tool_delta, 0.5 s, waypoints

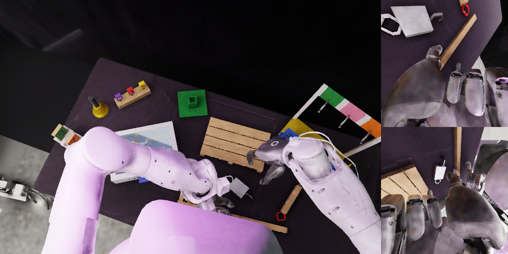R 224 919 174, -7 94 -34, 33 -30 -90, 62, tips -60 -58 199, -56 -132 199, -27 -77 97, -7 -80 91, 11 -88 81. L 137 992 35, 84 54 -11, -13 0 -99, 61, tips -56 60 196, -55 131 197, -27 77 97, -6 80 92, 12 87 83. Camera 1032, 0 94 34, 100 0 0

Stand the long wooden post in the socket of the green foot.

R500500500500500500502t500500500i500501500 L481496489490485508503t500500500i500500500
